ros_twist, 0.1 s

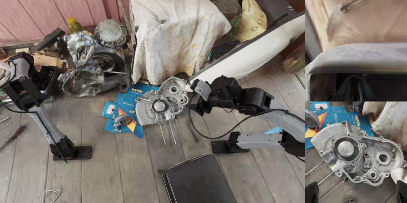R 165 -183 301, 45 57 -69, 86 -50 14, 85. L 406 679 45, -7 17 -98, 99 -12 -9, 11. Camera -156 15 936, 44 -3 -90, -4 -100 1

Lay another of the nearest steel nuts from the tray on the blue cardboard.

right_twist: {linear: {x: 0.000, y: 0.000, z: 0.000}, angular: {x: 0.00, y: 0.00, z: 0.00}}
right_gripper: {position: 0.085}
left_twist: {linear: {x: 0.013, y: -0.017, z: 0.116}, angular: {x: 0.10, y: -0.19, z: 0.02}}
left_gripper: {position: 0.000}
